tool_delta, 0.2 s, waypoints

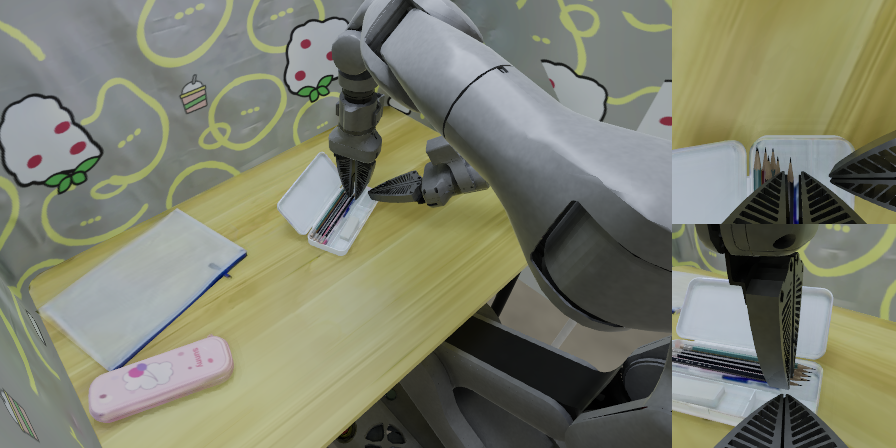R 92 694 743, -87 46 19, 22 0 98, 0. L 46 693 749, 1 100 0, 90 0 -44, 9. Camera 722, 1 73 68, 100 -1 0

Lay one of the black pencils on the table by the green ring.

R497500500500499500500 L498499505501499500501
